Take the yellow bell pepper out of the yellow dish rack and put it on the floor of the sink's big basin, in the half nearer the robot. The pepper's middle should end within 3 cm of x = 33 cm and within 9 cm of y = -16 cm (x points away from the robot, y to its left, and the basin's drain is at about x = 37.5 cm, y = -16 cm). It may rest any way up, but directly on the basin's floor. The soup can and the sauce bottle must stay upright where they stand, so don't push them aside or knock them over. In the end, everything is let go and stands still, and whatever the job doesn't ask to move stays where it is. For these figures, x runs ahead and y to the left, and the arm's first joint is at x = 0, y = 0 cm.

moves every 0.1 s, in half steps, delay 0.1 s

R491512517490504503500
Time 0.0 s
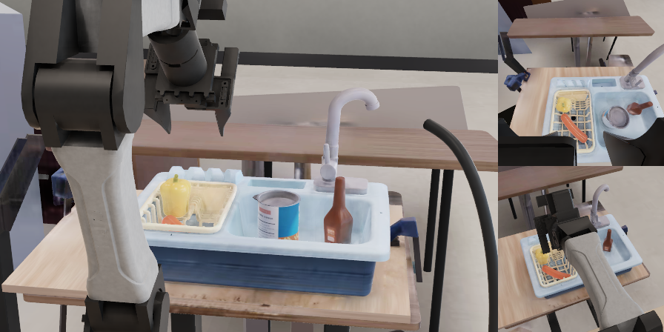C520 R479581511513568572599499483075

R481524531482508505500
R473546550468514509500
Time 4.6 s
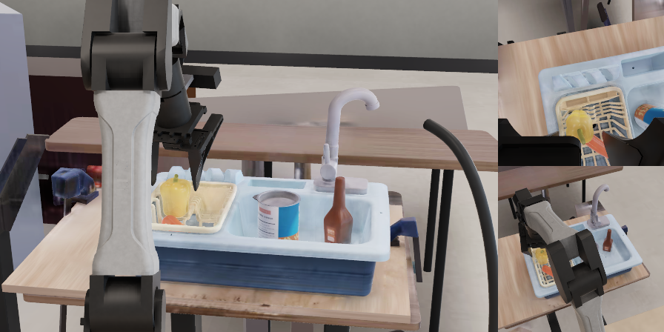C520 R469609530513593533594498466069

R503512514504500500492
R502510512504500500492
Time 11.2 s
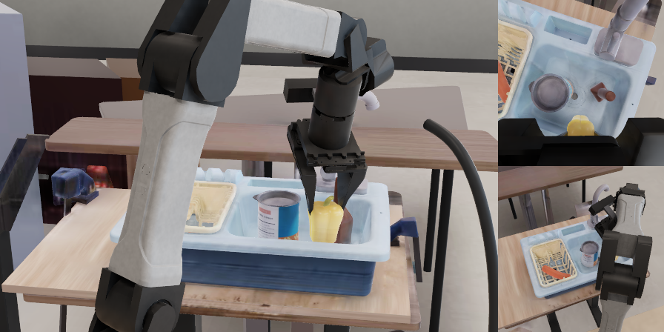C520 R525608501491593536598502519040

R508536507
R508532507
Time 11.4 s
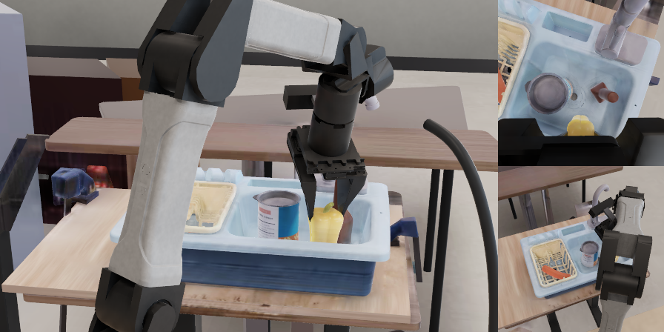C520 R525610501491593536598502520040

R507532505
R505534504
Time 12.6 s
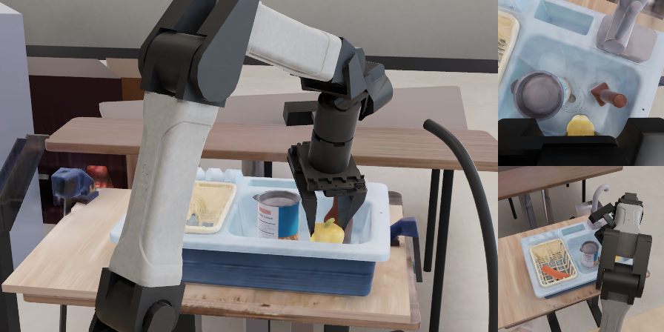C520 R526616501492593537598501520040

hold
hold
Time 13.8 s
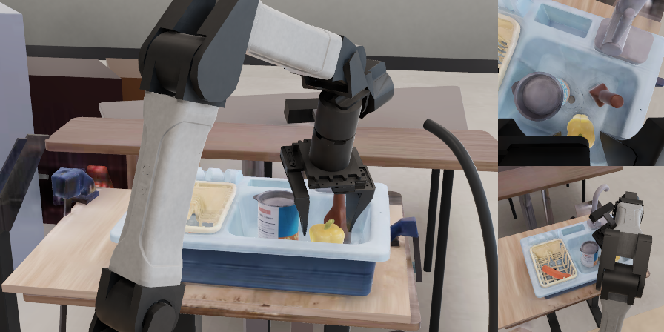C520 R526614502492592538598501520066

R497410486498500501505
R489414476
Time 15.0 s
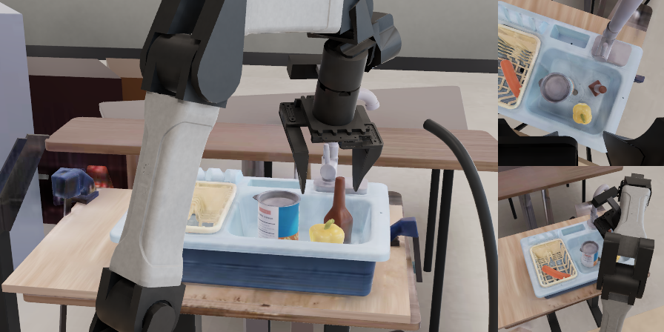C520 R526598499490593536598503520074

R498482497
R499488498
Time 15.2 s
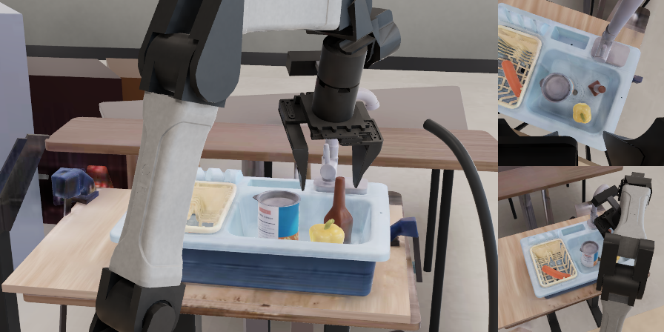C520 R526597499491593537598502520074

R500496500
hold
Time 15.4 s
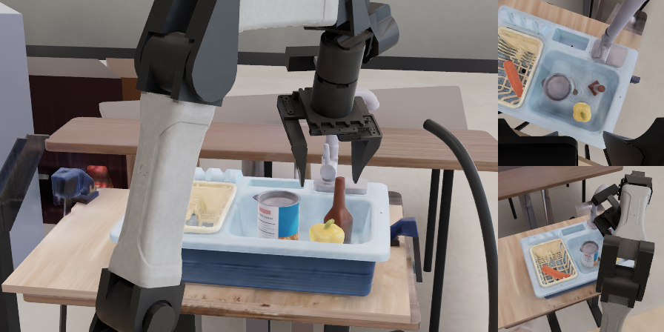C520 R526596499492592538598501520074

hold
hold
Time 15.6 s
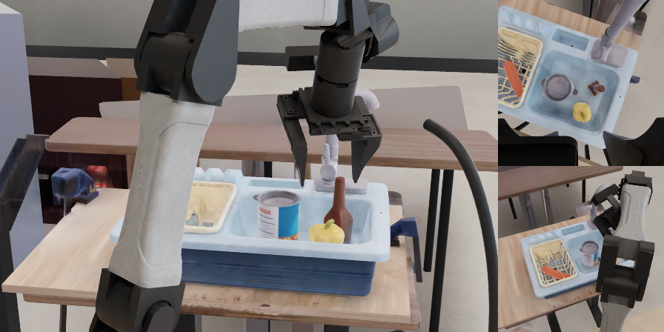C520 R526596499492592538598501520074

hold
hold
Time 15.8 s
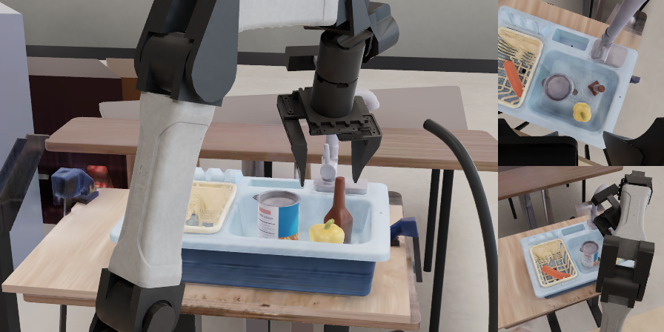C520 R526596499492592538598501520074

hold
hold
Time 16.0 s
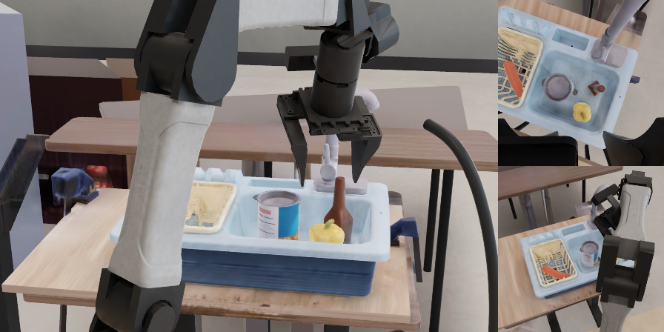C520 R526596499492592538598501520074

hold
hold
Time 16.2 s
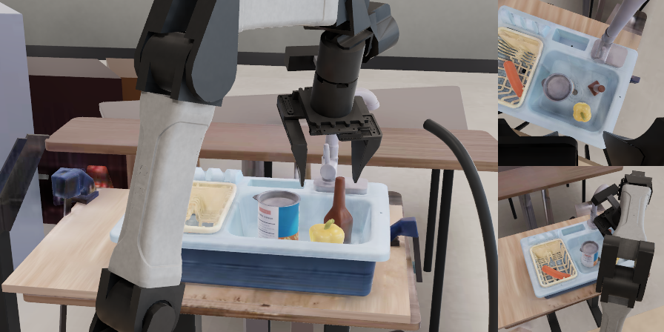C520 R526596499492592538598501520074

hold
hold
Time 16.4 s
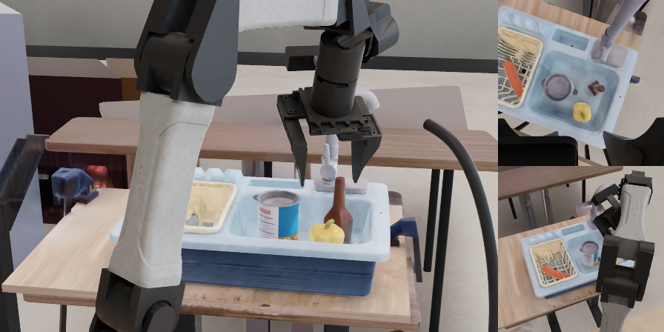C520 R526596499492592538598501520074

hold
hold
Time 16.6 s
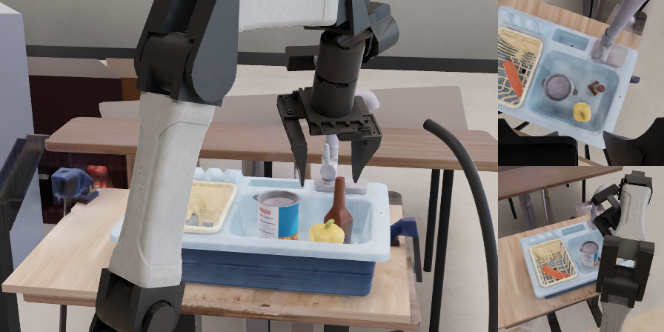C520 R526596499492592538598501520074

done
